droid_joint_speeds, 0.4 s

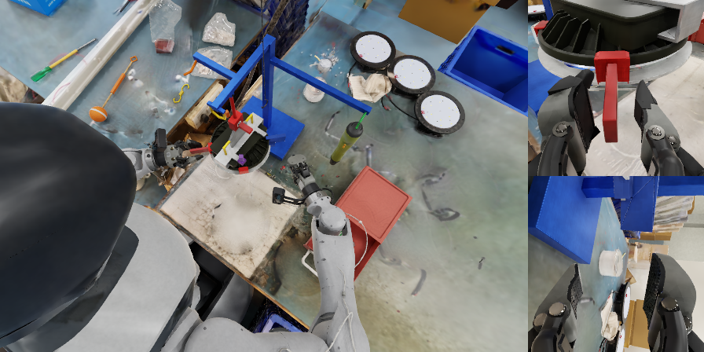R joints -36 -39 17 -81 -117 7 -28, 512 -110 145, 48 85 -23, 20 15 97, 53. L joints 110 -64 -87 -102 79 -34 27, 355 175 151, 72 -69 6, -69 -72 1, 30. Camera 190 -218 992, 25 18 -95, 58 -81 0

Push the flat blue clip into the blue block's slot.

[0.40, 0.60, -0.02, -0.46, 0.33, -1.70, -0.02, 0.67, 0.00, 0.00, 0.00, 0.00, 0.00, 0.00, 0.00, 0.75]
